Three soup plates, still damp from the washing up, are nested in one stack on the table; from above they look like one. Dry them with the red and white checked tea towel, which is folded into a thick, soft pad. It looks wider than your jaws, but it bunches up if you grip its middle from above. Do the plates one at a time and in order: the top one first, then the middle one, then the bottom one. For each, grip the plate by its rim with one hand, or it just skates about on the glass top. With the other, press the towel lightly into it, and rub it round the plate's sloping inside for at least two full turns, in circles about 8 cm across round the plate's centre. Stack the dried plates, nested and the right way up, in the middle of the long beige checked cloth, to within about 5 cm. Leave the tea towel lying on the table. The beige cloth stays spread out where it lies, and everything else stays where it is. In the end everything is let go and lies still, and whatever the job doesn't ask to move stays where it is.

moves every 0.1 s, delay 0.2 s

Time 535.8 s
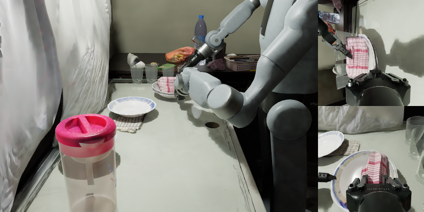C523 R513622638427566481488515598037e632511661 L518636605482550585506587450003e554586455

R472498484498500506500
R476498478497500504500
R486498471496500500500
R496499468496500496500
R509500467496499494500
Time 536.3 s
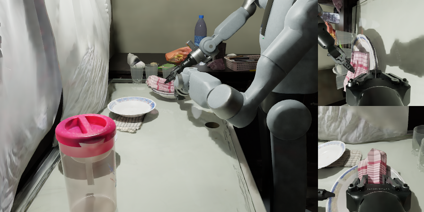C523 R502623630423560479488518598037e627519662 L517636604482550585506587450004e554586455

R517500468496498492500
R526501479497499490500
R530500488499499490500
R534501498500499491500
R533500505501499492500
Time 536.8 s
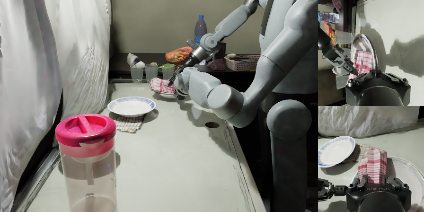C523 R511622620432569476490523597037e629516661 L518636604482550585505586450003e554586455

R529501516502500494500
R522500523503500497500e504474496
R511500531504500500500e500480497
R502500535505500503500
R491500533505501506500
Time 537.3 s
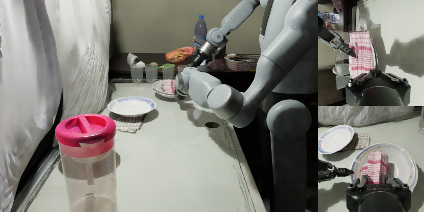C523 R523622627437574477490522597037e633507660 L518636604482550585505586450003e554586455

R486500525504501506500
R486501519502501505500
R491501511501501503500
R491501507501501503500
R488500505501500504500
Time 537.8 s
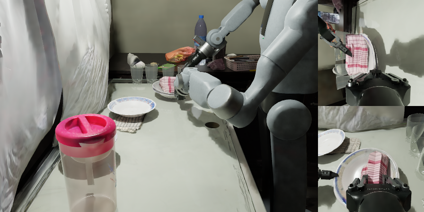C523 R518622637431570481489516598037e632506660 L518636605482550585505586450003e554586455

R488500505501500503500
R490500505500501503500
R490499504
R491499504500500502500
R491498504501500503500
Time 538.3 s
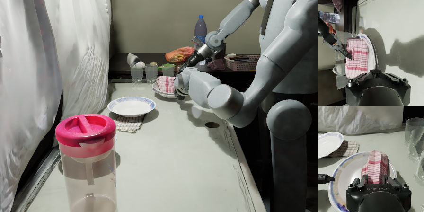C523 R515622638428567481488515598037e631509661 L518636605482550585505587450003e554586455

R490497505501501503500
R492498504
R494498503
R495497503
R495497503
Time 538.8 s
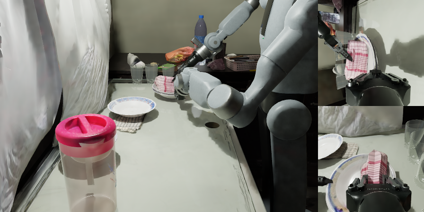C523 R513622639427565481488515598037e631511661 L518636605482550585505587450003e554586455

R495497503
R500500500500500500500
R500500500
hold
hold
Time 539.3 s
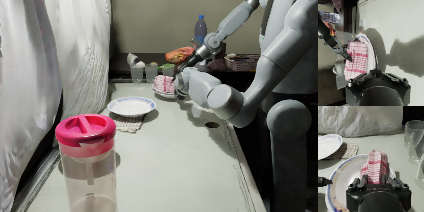C523 R513622639427565481488515598037e631510661 L518636605482550585505587450003e554586455

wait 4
R504485501
R508471501
R506473501
R505471498500499500500
R508466497
R507459499501500500500
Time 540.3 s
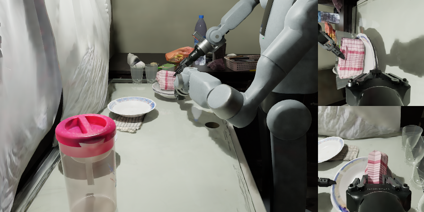C523 R517614640428567481489515598037e635502658 L518636605482550585505587450003e554586455

R504474498 Le495496499
R511478498 Le494495499
R522477499
R527475502500500499500
R516484500e505475487
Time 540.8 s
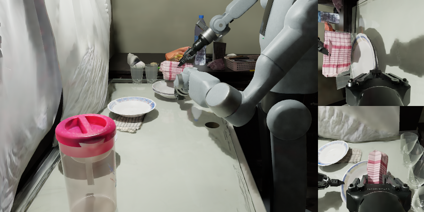C523 R523600640428567482489515598037e640489653 L518636605482550585505586450003e552585454

R518490500e503476487 L499489497
R528491499 L497476494
R528493501501500499500 L496473497
R518495500 L492467495503499500498
R511494498 L488465488503499500498
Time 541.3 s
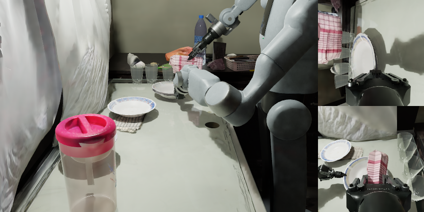C523 R536595642430569482490514598037e645476646 L516633601482553583506585447003e551583451

R512495499 L482463483503499501498e491486480
R507496499 L491471493504500501498
R502498499 L490481490503499501498
R499497498 L487487482503499501498
R499497498 L479488475503498501498
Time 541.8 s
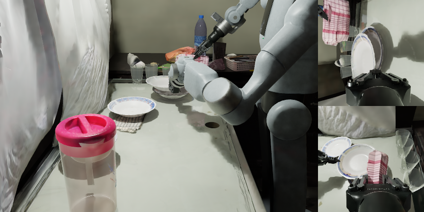C523 R540593642430569483490514598037e647472642 L511625592480552583508585448003e549579444

R498497498 L487487486503499500498
R498498498 L487487487503499501498
R499498498 L485487482503498501498
L478489475502497501498
L487488486
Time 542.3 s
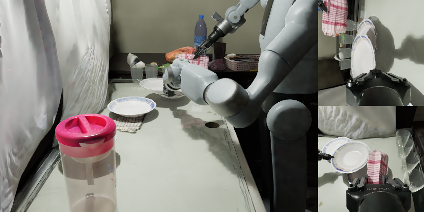C523 R540593641430569482489514598037e647472642 L500625577476553582510585448003e551576434

L487488487503499501498
L483487482503498501498e507499487
L478488475503497501498e509498484
L486489485503499501498
L485491485502499500498
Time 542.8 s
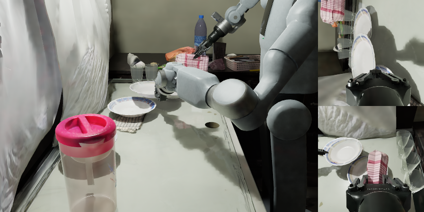C523 R540593641430569482489514598037e647472642 L493624566473552581512585449003e553574426

L482492481503498500498
L475492475502497502498
L484492484
L488493489503499501498
L487494490503499501498
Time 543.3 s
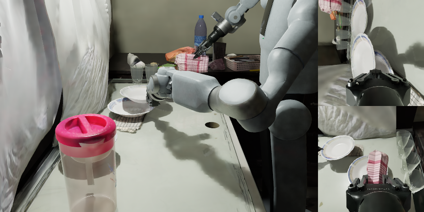C523 R540593641430569482489514598037e647472642 L485626553471553580513585449003e555571420

L486498488
L490496492503499500498e505503498
L491494495503498500498e505504499
L494493499
L495493501
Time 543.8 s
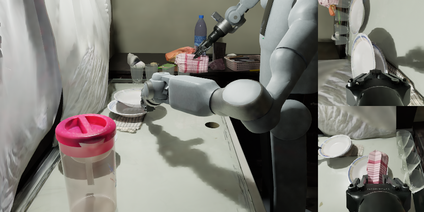C523 R540593641430569482489514598037e647472642 L480628547469552580515585450003e557571417

L495493500
L495494500
L495493501
L496493501
L495493501502499502498
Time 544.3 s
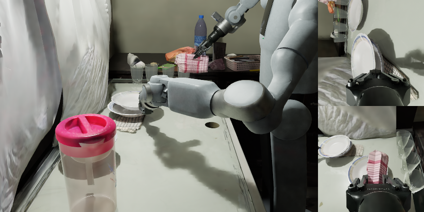C523 R540593641430569482489514598037e647472642 L478629545469552579516585450003e558571417

L495493501
L498491504
L499490505
L499490506
L499490506
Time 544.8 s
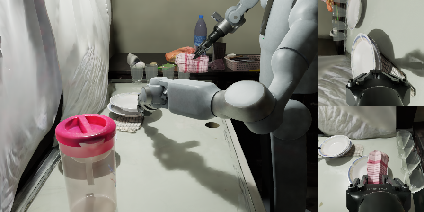C523 R540593641430569482489514598037e647472642 L477630543467552579516585450003e558571416

L499490506
L499490506
L500493505
L501495504
L500497503
L500498502
hold
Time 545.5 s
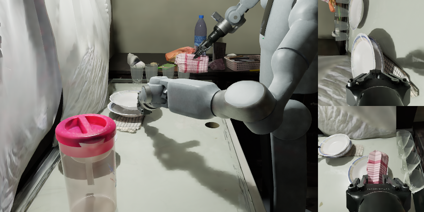C523 R540593641430569482489514598037e647472642 L477628544467550580515586452003e558571417

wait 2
L497506499500500498498
L494513498500500496498
L493515497500500497498
L495514497
L498512498
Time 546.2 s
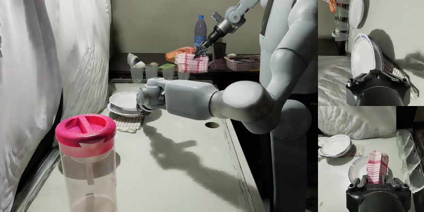C523 R540593641430569482489514598036e647472642 L475632544469551580517586452003e557572418

L500512499
L501508500500500499514
L501503500500500499507
L501499498500499499511
L501498496499499499506
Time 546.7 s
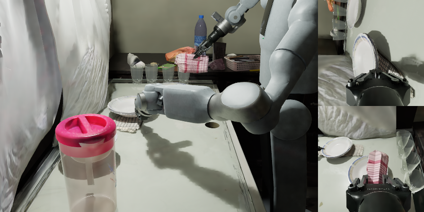C523 R540593641430569482489514598036e647472642 L475634544469550581517586453010e557572418

L505492486
L508488477
L514480483499501500500
L521475495500502500500
L525479513501503501500e507502496
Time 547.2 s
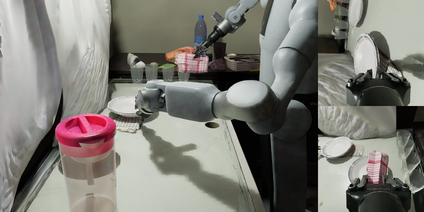C523 R540593641430569482489514598036e647472642 L479626538469551580518586452016e560570414

L525491522500503501500e504509505
L529496529500503500500
L518498518
L519501517499502499500
L522505521499502499500
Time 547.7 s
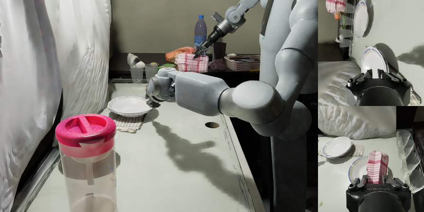C523 R540593641430569482489514598036e647472642 L488621547471550582515586452016e561571414

L529504528500503500500
L521505517
L520504517499502500500
L522504522499502500500
L530504528500503499500e503515516
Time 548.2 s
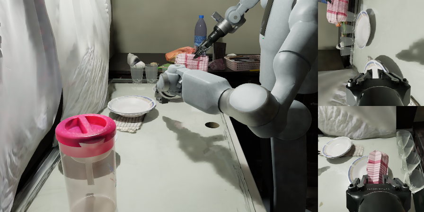C523 R540593641430569482489514598036e647472642 L497621557473550582513586451016e561575418

L520504517e504512511
L518503517500502500500
L520503521
L530504527500503499500
L521504517
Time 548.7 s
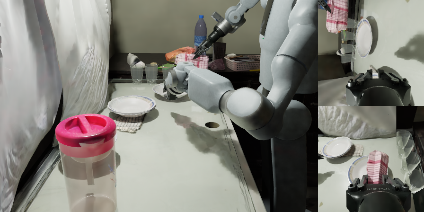C523 R540593641430569482489514598036e647472642 L507621569475550583511587451016e561579424

L517505517499502500500
L520507523
L526508528499503500500
L517507516
L508512513e504509513
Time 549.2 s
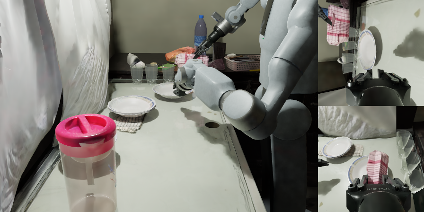C523 R540593641430569482489514598036e647472642 L518622581479550584508587451016e560584432

L504516514499501500500e504510516
L506516515
L502515510
L503512509
L502510504
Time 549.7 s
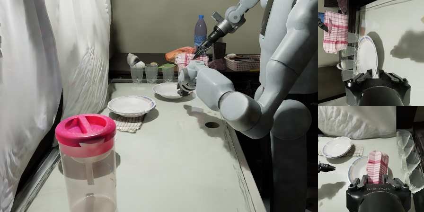C523 R540593641430569482489514598036e647472642 L521626589480549585506587451016e561587439

L501509503499501500500
L501510503
L500509504
L500508503
L500508503
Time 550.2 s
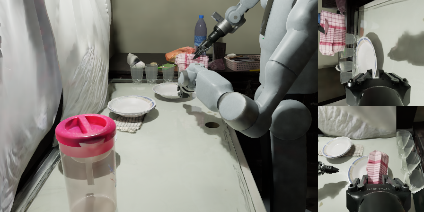C523 R540593641430569482489514598036e647472642 L521629592481550585506587451016e560588442

L500508503
L500507502
L500506500
L501504499
L501504499
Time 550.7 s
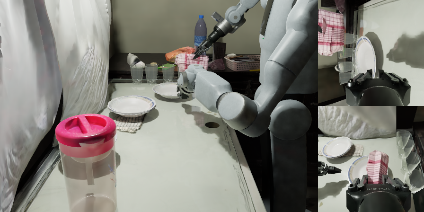C523 R540593641430569482489514598036e647472642 L520631593481550585506587450016e560589444

L501504500
L501503500
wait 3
L500504504
L501507508
L500507510
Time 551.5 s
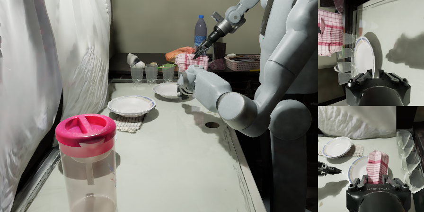C523 R540593641430569482489514598036e647472642 L521632593481550584506586450016e560589445

L498507510
L497505508
L497504507
R489507493 L497502507
R477514485 L499502506
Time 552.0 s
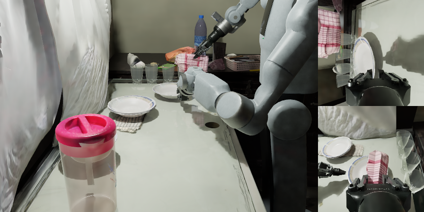C523 R540593641430569482489514598036e646473643 L520635598481550584506586450016e559589449

R480513482 L498501504e493495502
R480512482 L498501505e492495503
R476515483 L497501506
R473516478 L499501507
R482511485 L499500505
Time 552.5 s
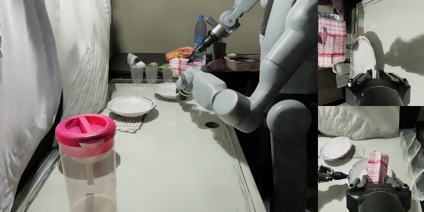C523 R529599635430569483490514599036e642481649 L520636601481550584506586450016e558589452

R484509488 L498502506
R483510490 L497504508
R484509487 L497505509e493496508
R487508490 L497504507e492495506
R490507493 L498503505
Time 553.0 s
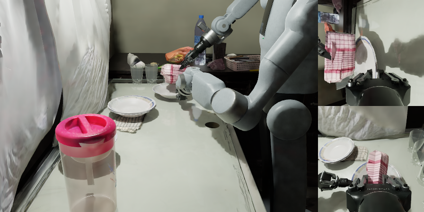C523 R520604628430569482489514598036e638492655 L519637605481550584506586450016e557589455

R492505495 L499502502500501500484
R493504496 L499502500500501500484
R494504496 L498501498501500500493
R495504496 L499501499
R495504497 L500501499
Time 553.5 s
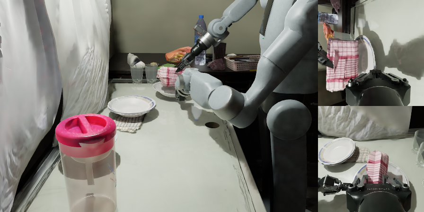C523 R516607625429569482489514598036e635498658 L519638606482550585505586450003e555587456

R495503497 L500501499e495496498
R497502498 Le494495498
R498502499 L499501498
L499502498
L499502498
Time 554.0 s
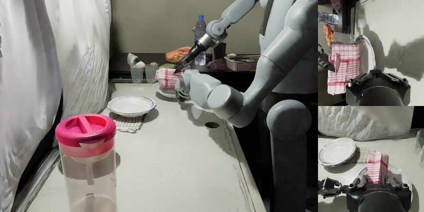C523 R515608624429569482489514598036e634501659 L519639606482550585505587450003e554587456

L499501498
L499501498
L499501498
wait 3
R500502500
R500504499
R500506499
R500505500
R501505502
R501505503
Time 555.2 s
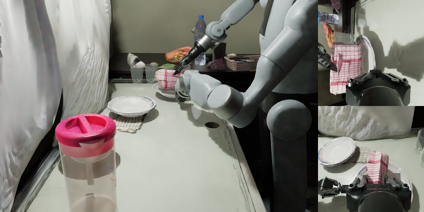C523 R514610624430569482489514598036e634503659 L519639605482550585505587451003e554586455

R501505503
R501504502
R500504503
R500504504
R501504505
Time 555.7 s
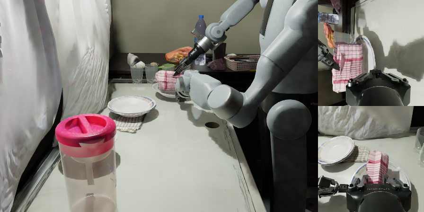C523 R514611625429569482489514598036e633503659 L519639605482550585505587451003e554586455

R501503504
R501503504
R500503504
R500504505
R501504503
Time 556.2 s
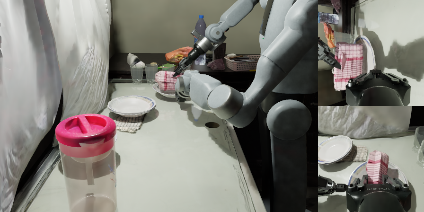C523 R514612628429569482489514598036e633504659 L519639605482550585505587451003e554586455

R501503504
R501503504
R500504505
R500504504
R501503504
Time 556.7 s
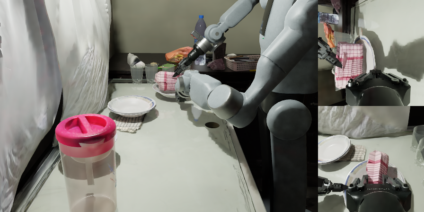C523 R514614630429569482489514598036e633505660 L519639605482550585505587451003e554586455

R501503504
R501504505
R500503504
R500504504
R501504503
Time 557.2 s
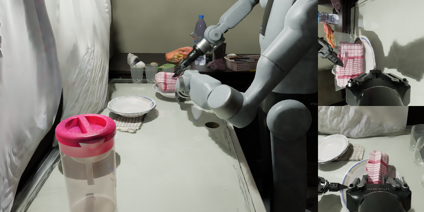C523 R514615632429569482489514598036e632505660 L519639605482550585505587451003e554586455

R501505504
R501504503
R501504503
R501504503
R501505504
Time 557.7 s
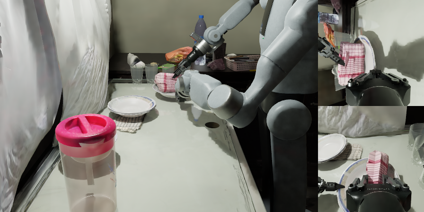C523 R513616634429569482489514598036e632506660 L519639605482550585505587451003e554586455

R501504503
R501505503
R501506503
R501507503
R502505501
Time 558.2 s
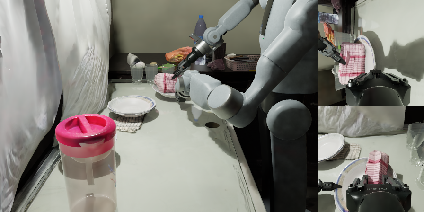C523 R513618636429568482489514598036e631507660 L519639605482550585506587451003e554586455

R502505501
R501506501
R501507502
R501505500
R501505500
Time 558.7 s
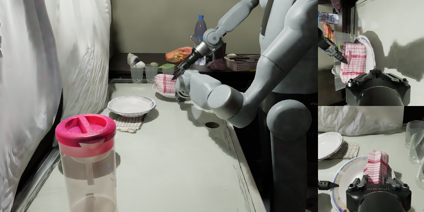C523 R513620638429569483489514598036e631509661 L519639605482550585506587451003e554586455

R501506501
R502506502
R502507502
R502508502
R502507502
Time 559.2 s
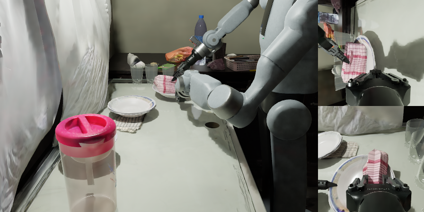C523 R513622638429568482489514598036e630510661 L519639605482550585506587451003e554586455

R500500500
R500500500
hold
hold
hold
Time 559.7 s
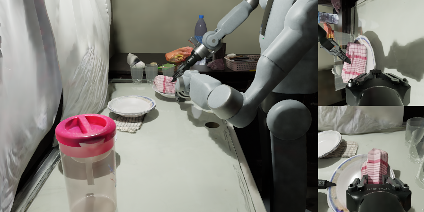C523 R512623638429568482489514598036e630512661 L519639605482550585506587450003e554586455

R492503496499500506500
R483506491497500511500
R485509481496500506500
R486507475496500501500
R492503468496499498500
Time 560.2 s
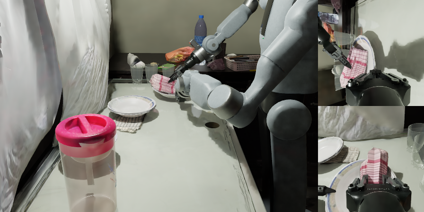C523 R507624635423560481488516598036e628516661 L519639605482550585506587450003e554586455

R501503465495499496500
R513503467496499493500
R520504469496499491500
R528503478497498490500
R533502486499498490500
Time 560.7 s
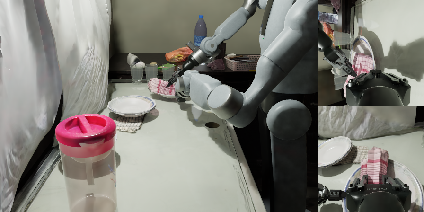C523 R508624621428565477489523597036e628518662 L519639605482550585506587450004e554587455

R537503496500499490500
R538504503501499491500
R533506514502499493500 L498500500
R526507521503499495500 L497500500
R515507529504500499500 L497500500
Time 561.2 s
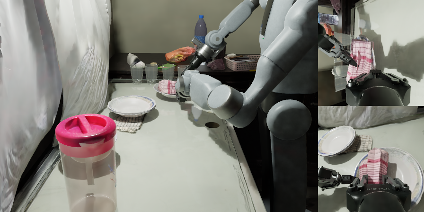C523 R521623622436573476491523597036e630509661 L520639605482550585505587451003e554587455

R505504533504500502500e497488498 L498500500
R495504532504501505500e495497500 L498500499
R486504529504501507500
R479505519502500508500
R474506512501500508500
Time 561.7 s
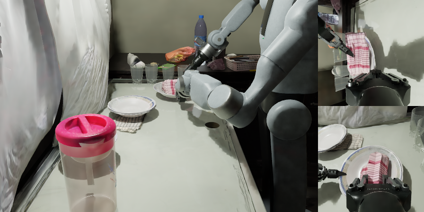C523 R520624635431570480489517598037e630506660 L519639605482550585505587451003e554587455

R472505502500501508500
R471503494499501507500
R477502483497500504500 L502500501
R482502477496500502500 L502500501
R492503471496500498500 L502499501
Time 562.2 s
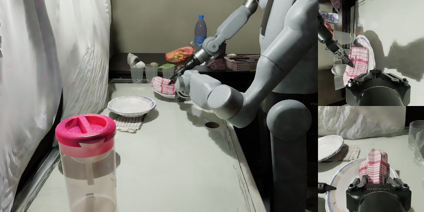C523 R506625633423560479487517598037e628518662 L518639605481550585506587450004e554587455

R501503466496499496500 L502499501
R513502466496499493500 L502499501
R521504469496499491500 L502499501
R528503478497498490500 L502499501
R534503486498498489500
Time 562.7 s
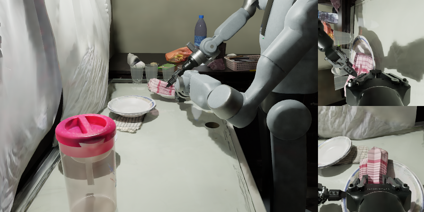C523 R507625621427565477489523597037e627519662 L519639605482550585506587450004e554586455

R538504496500499490500
R538505503501499491500 L497499500
R534506514502499492500 L497500500
R530507520503499494500 L494500499
R517507528504500499500e497480497 L494500499
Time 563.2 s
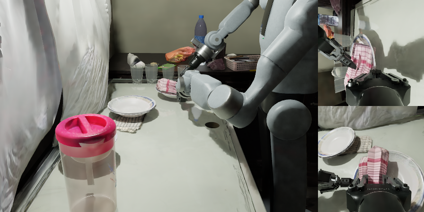C523 R520623622436573476491524597036e629509661 L521639605483550585505587450003e554587455

R508508531505500501500e495488499 L494500499
R498508531505500503500 L495500499
R488506528503500506500 L495500499
R480507522502501508500 L497500499
R476508513501501508500 L498500499
